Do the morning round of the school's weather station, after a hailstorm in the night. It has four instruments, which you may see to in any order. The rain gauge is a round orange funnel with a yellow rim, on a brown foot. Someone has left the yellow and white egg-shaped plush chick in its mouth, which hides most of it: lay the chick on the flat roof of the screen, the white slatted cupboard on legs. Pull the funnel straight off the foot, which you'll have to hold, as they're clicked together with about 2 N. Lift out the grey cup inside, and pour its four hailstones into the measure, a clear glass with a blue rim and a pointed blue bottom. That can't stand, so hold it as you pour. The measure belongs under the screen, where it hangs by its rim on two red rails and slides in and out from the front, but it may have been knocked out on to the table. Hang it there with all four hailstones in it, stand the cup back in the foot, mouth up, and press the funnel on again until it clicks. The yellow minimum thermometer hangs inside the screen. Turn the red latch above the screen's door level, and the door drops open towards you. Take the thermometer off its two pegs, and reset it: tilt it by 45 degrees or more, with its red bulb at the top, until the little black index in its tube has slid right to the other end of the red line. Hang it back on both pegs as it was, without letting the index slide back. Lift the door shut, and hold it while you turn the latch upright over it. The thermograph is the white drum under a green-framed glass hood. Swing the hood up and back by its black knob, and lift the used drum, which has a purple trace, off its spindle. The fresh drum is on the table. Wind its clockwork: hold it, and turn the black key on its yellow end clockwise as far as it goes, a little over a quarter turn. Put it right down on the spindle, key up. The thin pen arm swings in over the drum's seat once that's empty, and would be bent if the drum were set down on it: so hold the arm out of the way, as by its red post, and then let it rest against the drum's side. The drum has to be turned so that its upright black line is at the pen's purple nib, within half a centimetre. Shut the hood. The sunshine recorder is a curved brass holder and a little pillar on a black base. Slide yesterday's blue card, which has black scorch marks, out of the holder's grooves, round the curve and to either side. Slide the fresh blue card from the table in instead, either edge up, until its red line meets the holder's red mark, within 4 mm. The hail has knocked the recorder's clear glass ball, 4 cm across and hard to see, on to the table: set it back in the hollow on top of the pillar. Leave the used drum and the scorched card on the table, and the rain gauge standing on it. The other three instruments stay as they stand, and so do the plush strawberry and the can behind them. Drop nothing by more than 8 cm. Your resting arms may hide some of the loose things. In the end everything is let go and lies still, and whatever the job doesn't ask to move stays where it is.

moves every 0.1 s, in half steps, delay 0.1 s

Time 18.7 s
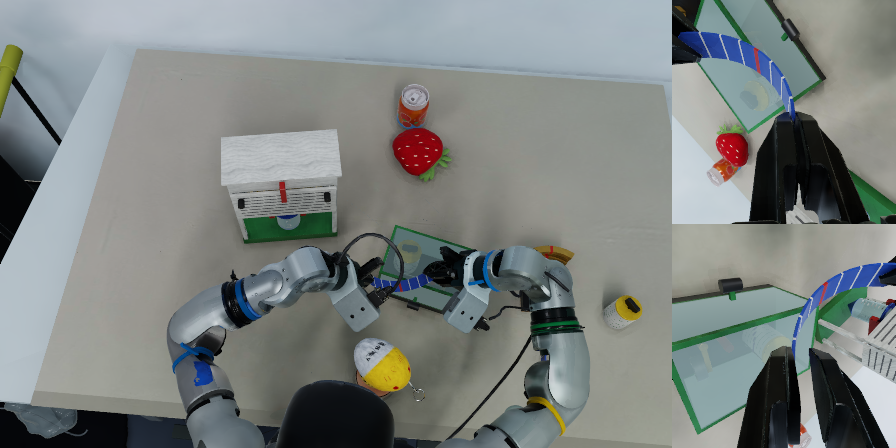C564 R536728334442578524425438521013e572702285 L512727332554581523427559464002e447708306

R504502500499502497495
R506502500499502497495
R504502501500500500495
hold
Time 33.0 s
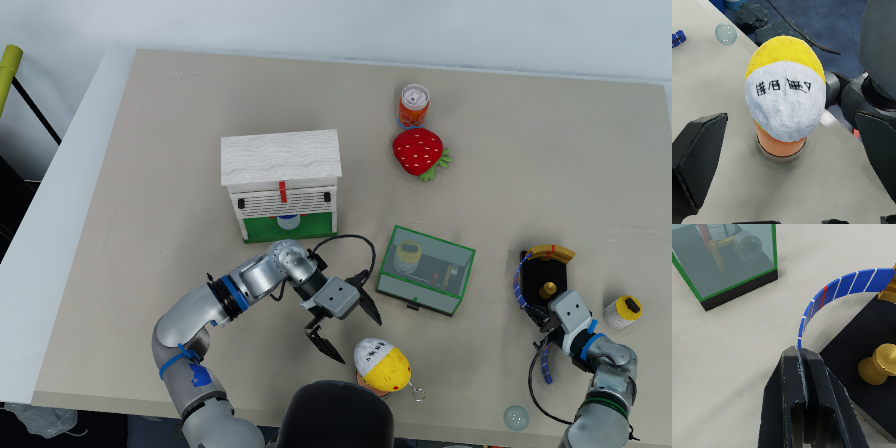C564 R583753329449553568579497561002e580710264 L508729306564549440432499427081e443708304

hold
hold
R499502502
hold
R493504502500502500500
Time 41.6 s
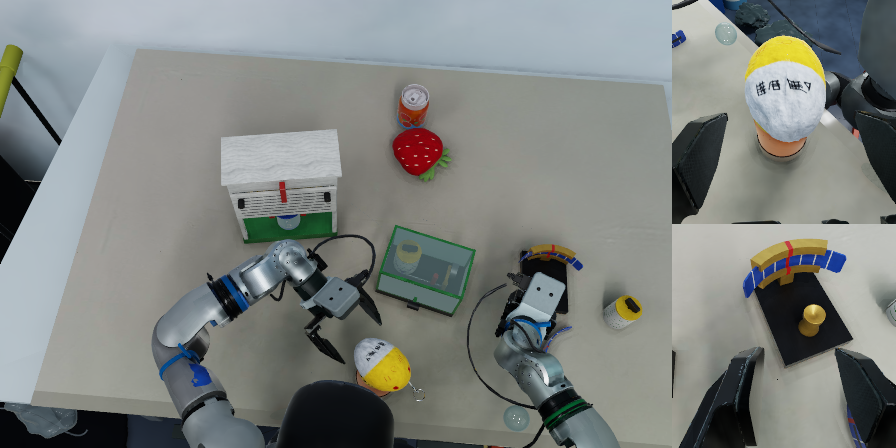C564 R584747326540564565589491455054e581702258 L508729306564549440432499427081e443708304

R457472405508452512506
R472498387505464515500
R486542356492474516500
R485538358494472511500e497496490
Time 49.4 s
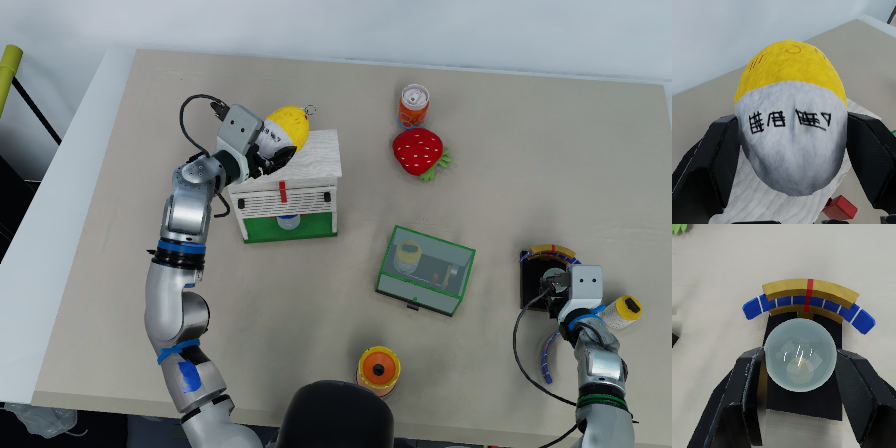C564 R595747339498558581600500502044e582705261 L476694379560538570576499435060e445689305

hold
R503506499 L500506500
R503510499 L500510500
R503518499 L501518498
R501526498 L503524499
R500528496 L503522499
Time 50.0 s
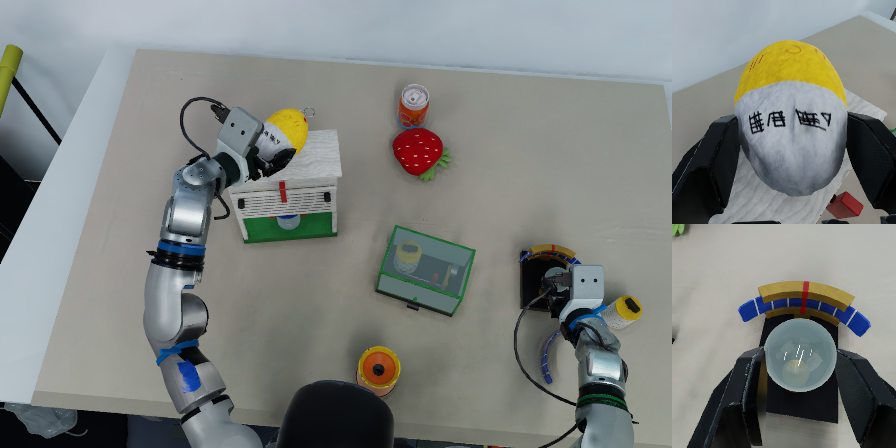C564 R596748340499557582600499502044e582705261 L476696379560539570576500435060e444690305

R500524496 L504514500
R498518495 L503506499
R497514497
R497512497496498500518 L501502498499500497522
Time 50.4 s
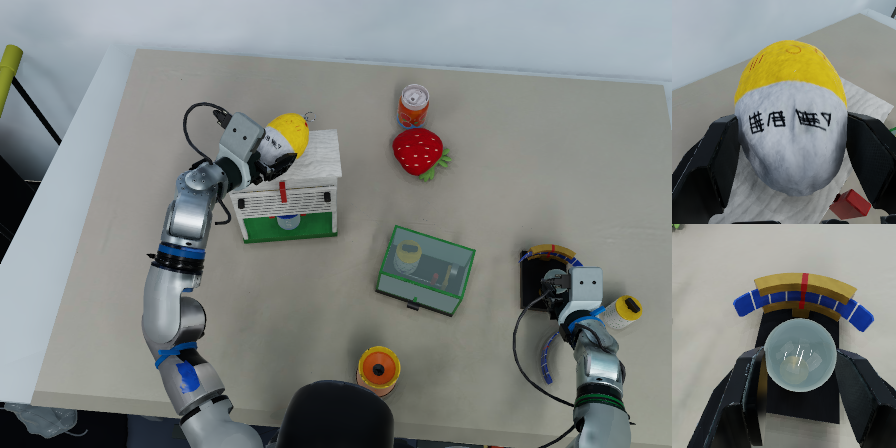C564 R597750340499557582600499502044e581706262 L476699379560539570576500435060e443692305

R495512496496498500518 L501502498499500497522
R493514495495498502512 L500502500499500497515
R496512494
R498510495
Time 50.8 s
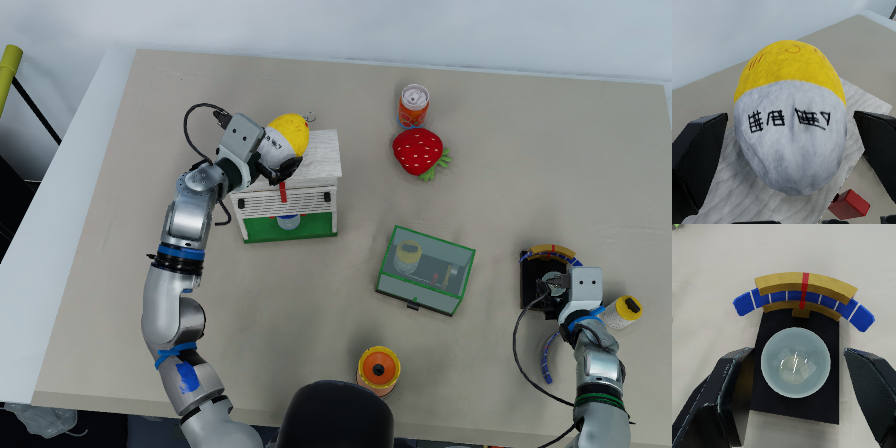C564 R596750340499558582600499502060e581706262 L476699379560538570576499435081e443692305

R499506497
hold
hold
hold
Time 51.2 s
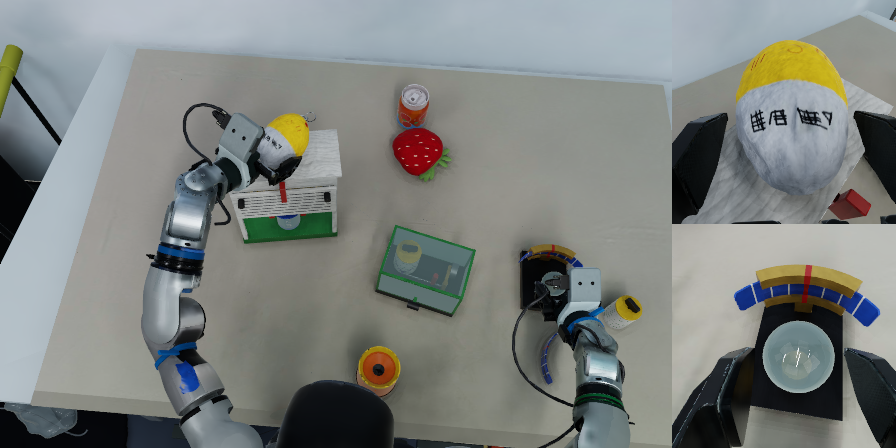C564 R596751339498559581600500503060e581706262 L476699379560538570576499435081e443692305

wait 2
R499492491 L495494492
R500484483 L489488485
R501464464 L475476465
R502444456506502500500 L464466454
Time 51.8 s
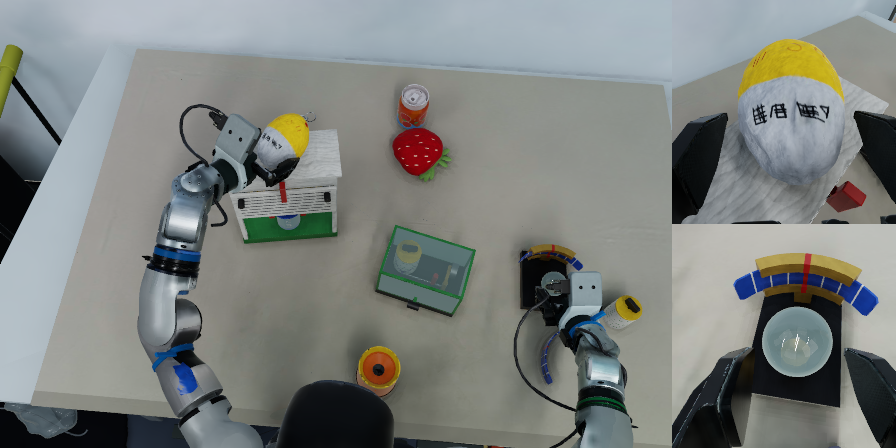C564 R596751336498561580600499503060e582704260 L474698378560538570576499435081e441692303

R519426460511526500500 L463464439502502501500
R532414478515546499500 L472468432500506500500
R545430487518564498500 L493510410503520497495
R554454486518570498500 L513550392505532491495
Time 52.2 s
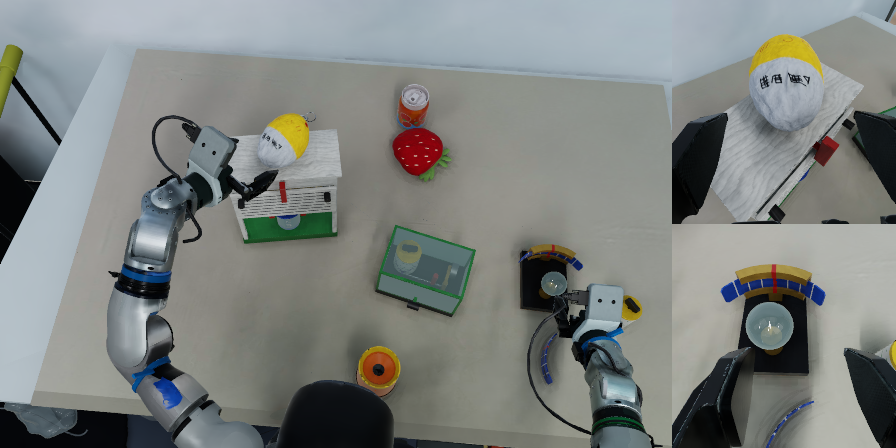C564 R602740328514558580599496485060e582694253 L467693368561538570576499435081e432691295

R560494482518574498500 L528578386511536489492
R568516478517576496500 L542568394518538485492
R569550477515576493500 L540568410522534482492
R569572475514574492500e499622515 L534574421522530482492
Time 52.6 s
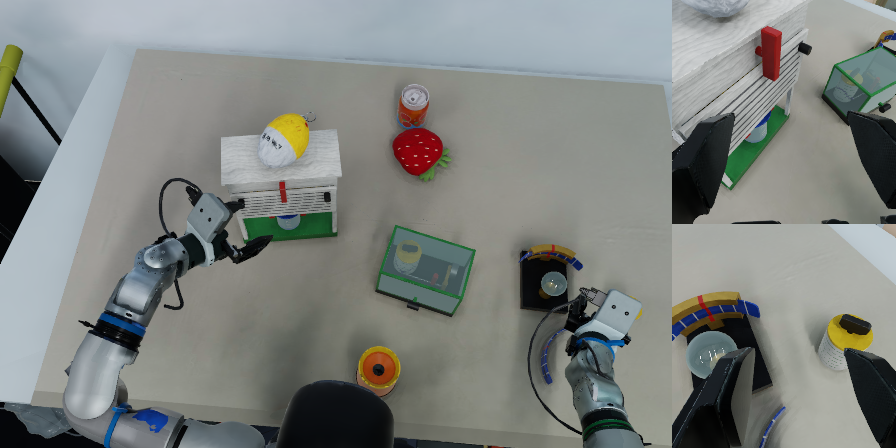C564 R611742325548551571583499445060e582696252 L467713349572538558564496423071e421694280

R560568478508558490500e490614515 L526588431518524485493
R555546480507542488500 L516608435514522490495
R538508489503522486500 L510622440510520495500e492596488
R518498496504510491500 L505632442507518498500e499614480
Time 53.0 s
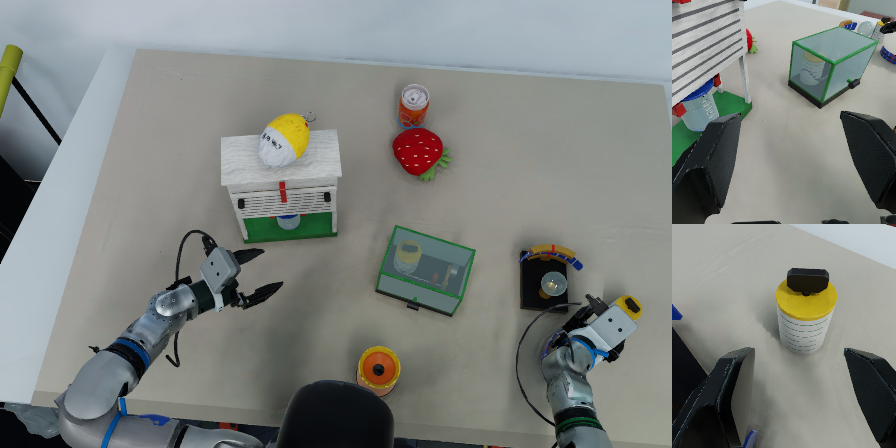C564 R619754322569548554561500421060e581713255 L472731336584526549551495414063e419698276

R509490499500502494500 L498600461509512504500
R504492501 L498566478511510504500
R502494501 L496540483504506506500
R502494501e497506497 L494526487500504506500
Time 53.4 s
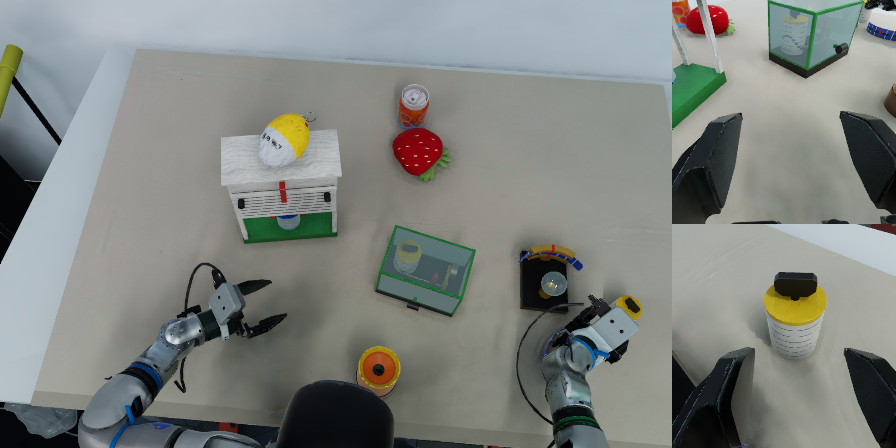C564 R621754322572546552559500419060e580715256 L473747330587522544546498411063e420714274

R502494501 L494510493
R502494501 L493508495
L495508496
L495508496
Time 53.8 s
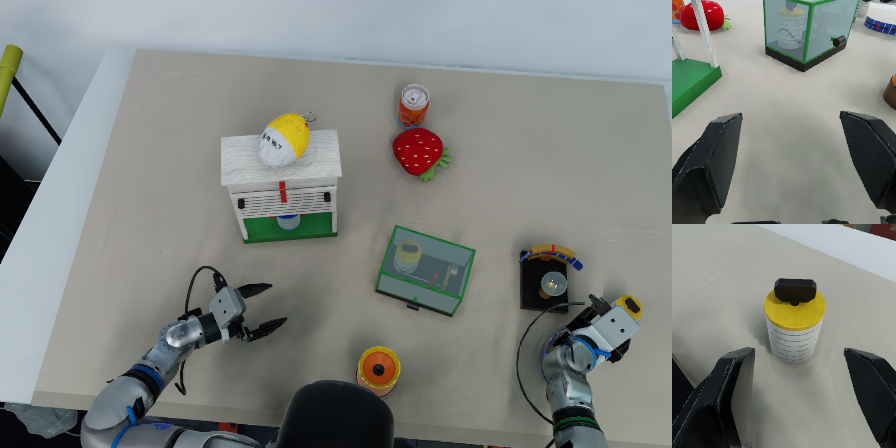C564 R621754322572545553559499419060e580715255 L473748329587523543545499410063e420715274

L497506497
L497504497
hold
hold
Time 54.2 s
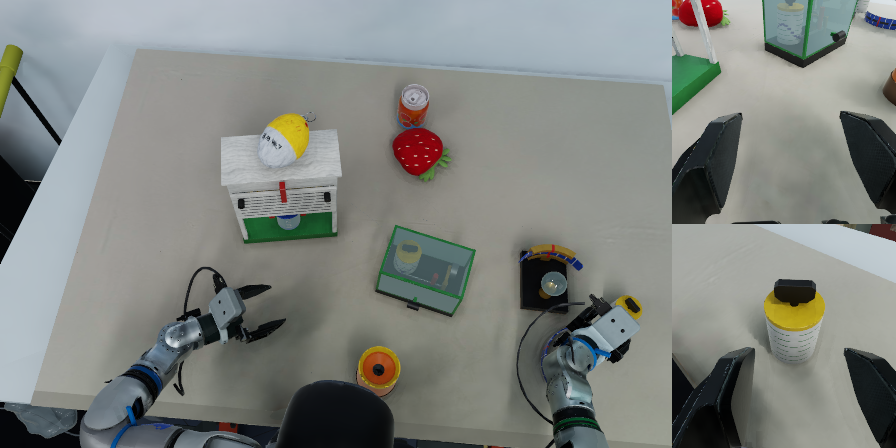C564 R621753322572545553559499419060e580715255 L472749329587524543544499410063e420715273

hold
hold
R505504504
R510506508502498501500
R522512517500496500500
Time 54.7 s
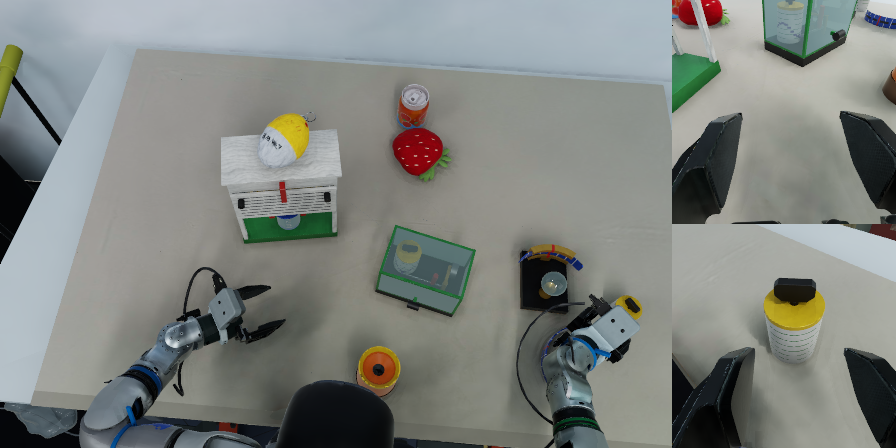C564 R621754322572545553559499419060e580716256 L472749329587524543544499410063e420714273

R528516521500494500500
R534522523498494499500
R537526520
R529522513
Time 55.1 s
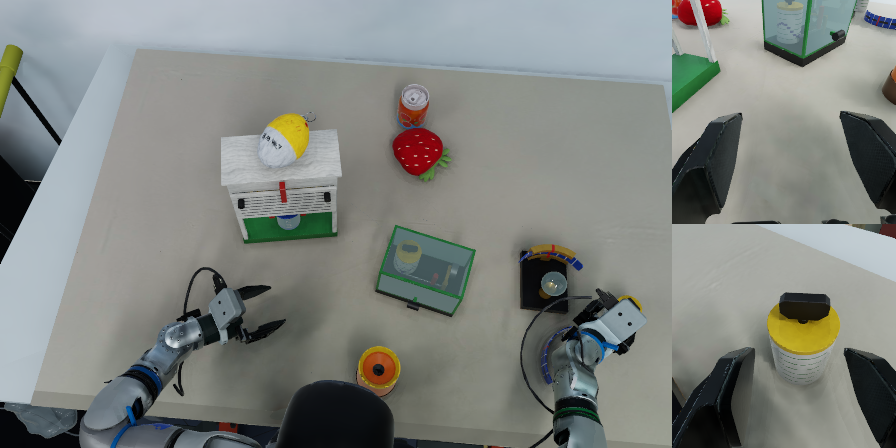C564 R626756327570544556562501421060e579718260 L472749329587524543544499410063e420714273

R524518505
R513510500496500499478
R506506502498498499478
R502502501498498499486
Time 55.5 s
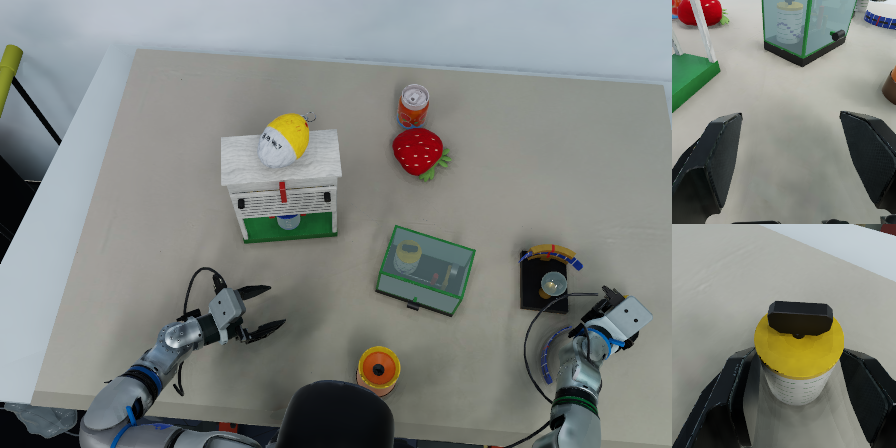C564 R629758328570545555562500421049e577720265 L472749329587524543544499410063e420714273

R499502502498498499493
R497502501498500499493
R497502501497500501493
hold
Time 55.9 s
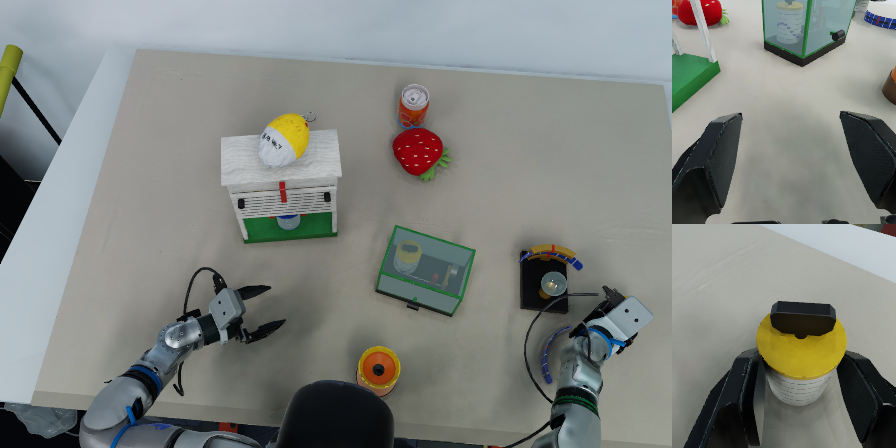C564 R630758328570544555562500422046e577719265 L472749329587524543544499410063e420714273

hold
hold
hold
R498490499
R497478497
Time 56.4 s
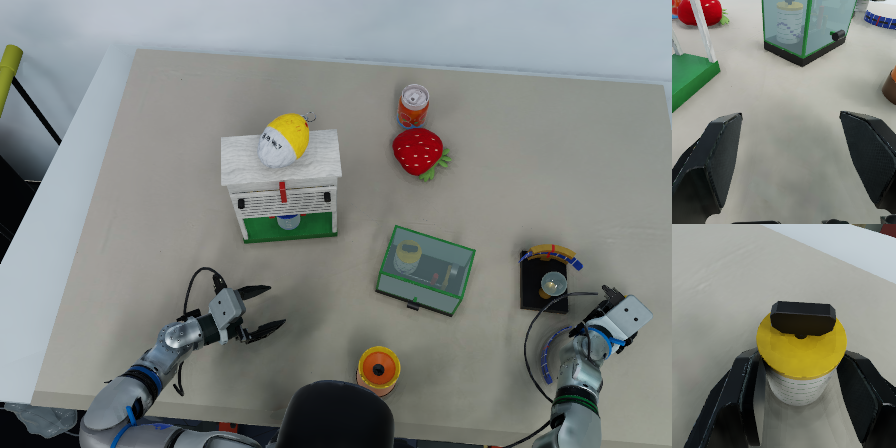C564 R629758328570545555562499422046e577719264 L472749329587524543544499410063e420714273

R489448496502496501490
R484420496505494498490
R462402511507478498504
R439404526508462501500
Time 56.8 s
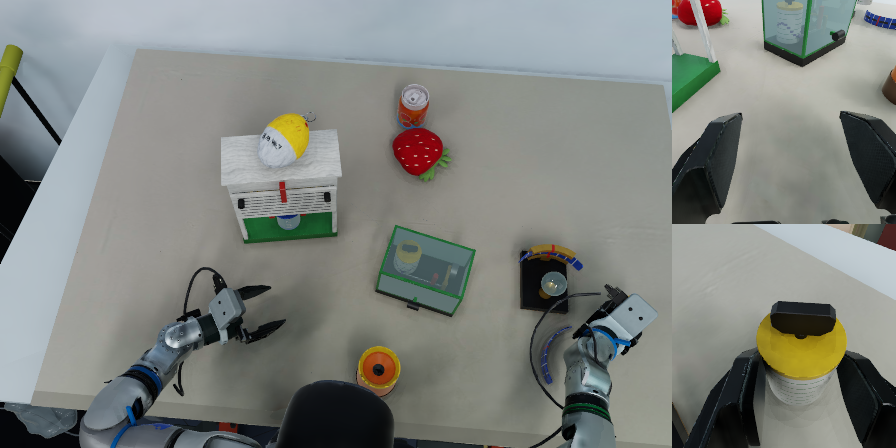C564 R627751326568546557565496424046e580713260 L472749329587524543544499410063e420714273

R412408540507444503490
R396412549507434503490e507450471
R382422548507428503504e503460475
R379426544508426501500
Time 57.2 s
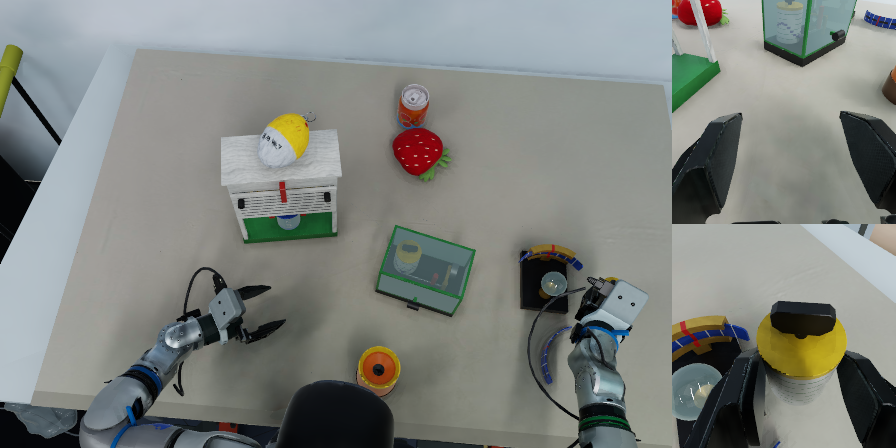C564 R612740331545549575586498450046e582703254 L472749329587524543544499410063e420714273

R378426540512424496490
R373438536511424498490
R372452529509426499504
R371454526507426498500
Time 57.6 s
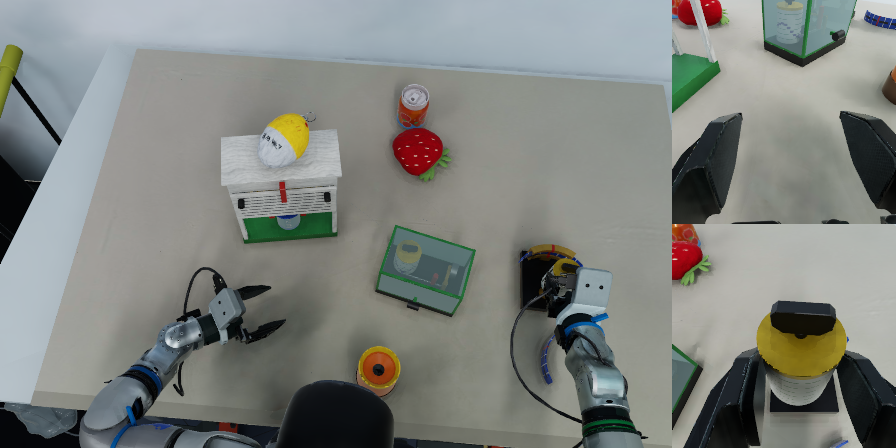C564 R590731336506548588600501493046e582698252 L472749329587524543544499410063e420714273

R370464517505428498490
R371480509503432497490
R366490499501436498504
R363492496503438499500
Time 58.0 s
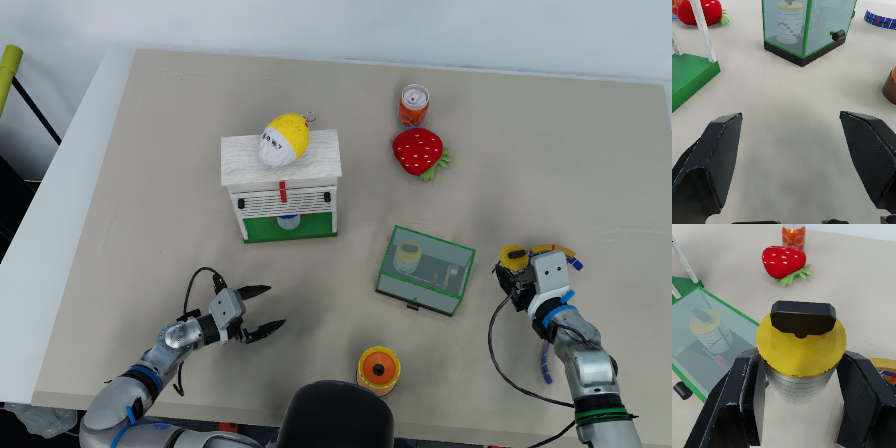C564 R566726339468545583593501536046e582699256 L472749329587524543544499410063e420714273

R360498486503444499490
R360504481503446497490
R355506476503450497504
R352508474503452499500
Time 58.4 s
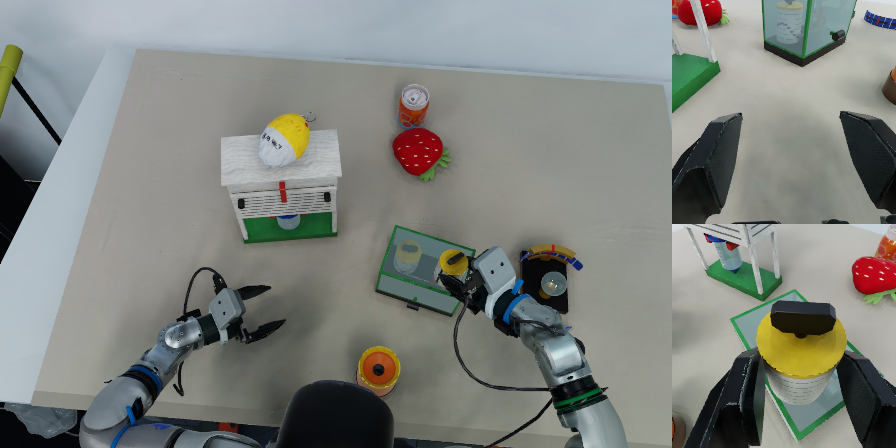C564 R541727337441546567575501566046e581705263 L472749329587524543544499410063e420714273

R352514472503456499490e472550564
R356516474504456500490e463552570
R375530481504462500504
R393542490507466498500
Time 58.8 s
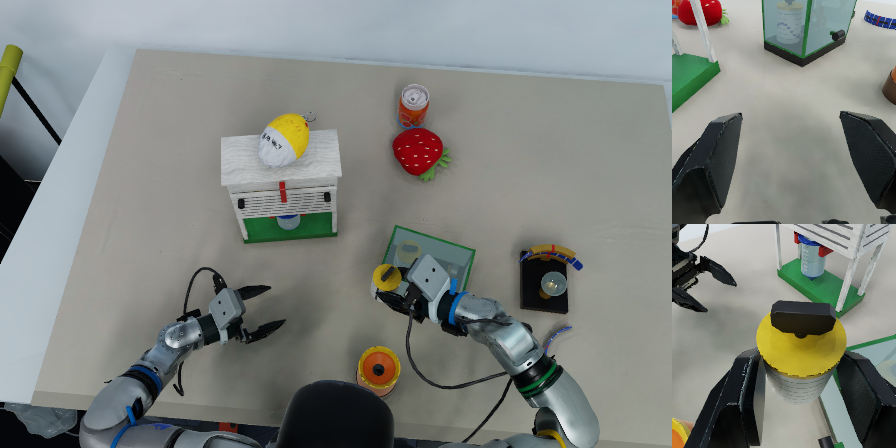C564 R515730331424545546553502585046e576713274 L472749329587524543544499410063e420714273

R415564500504474500490
R428576509506478500490
R448578515508484501504
R460576515508488501500
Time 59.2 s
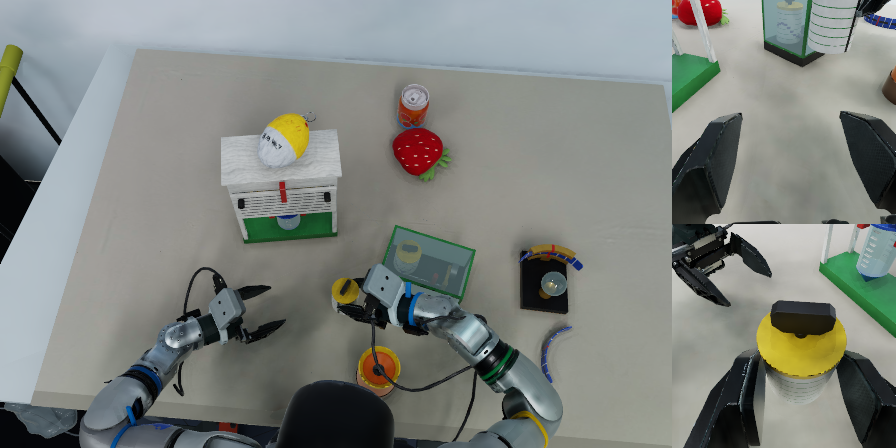C564 R500743330418546533539503592046e568721281 L472749329587524543544499410063e420714273

R477562511508494501490
R482548508507496503490
R489528507507498505504
R489514507507496505500
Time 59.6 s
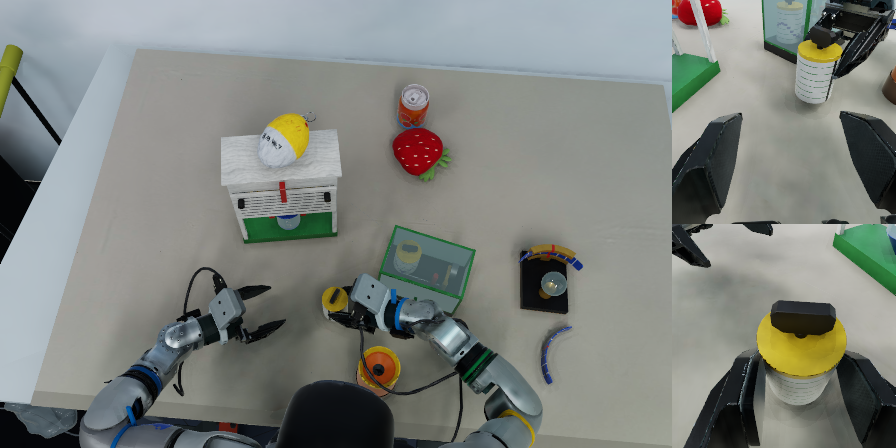C564 R497756331417547531536502593046e564726282 L472749329587524543544499410063e420714273

R492498505507498505490
R490490505505498504490
R490484503504498506504
R490484503504498506500
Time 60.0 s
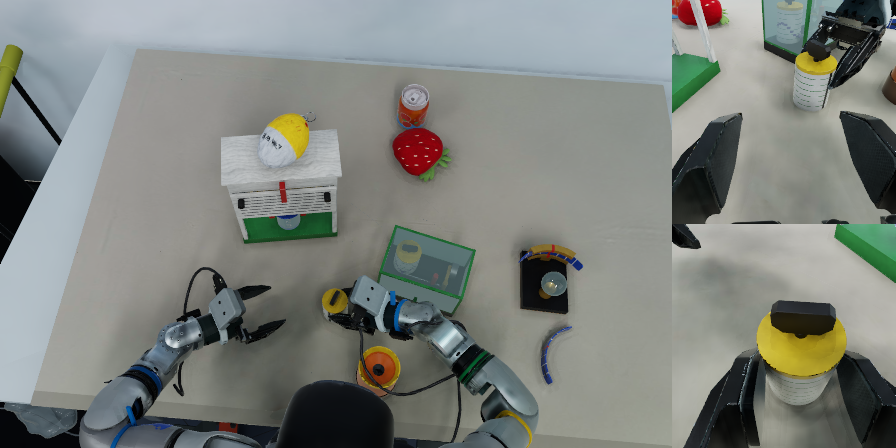C564 R497758331417547531535501594046e563727282 L472749329587524543544499410063e420714273

R490484503504498506490
R490484505505498504490
R492486505505500504504
R494488504
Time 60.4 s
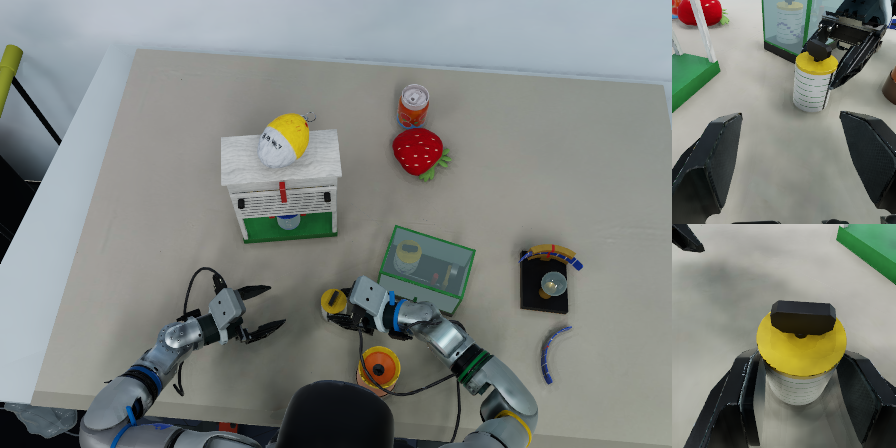C564 R496758331417546530534501594046e563727282 L472749329587524543544499410063e420714273

R497490503503500503490
R497494501
R498498499500500500504
hold
